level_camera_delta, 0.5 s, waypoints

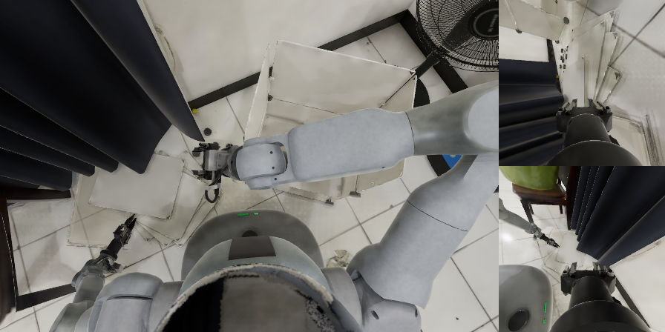R -158 697 189, -62 76 22, 4 -25 97, 51. L -529 1183 48, 25 48 84, -8 88 -47, 31. Camera 1243, 0 97 24, 100 0 0

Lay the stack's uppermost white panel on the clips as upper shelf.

R467571463505496491499 L502501499499501500499
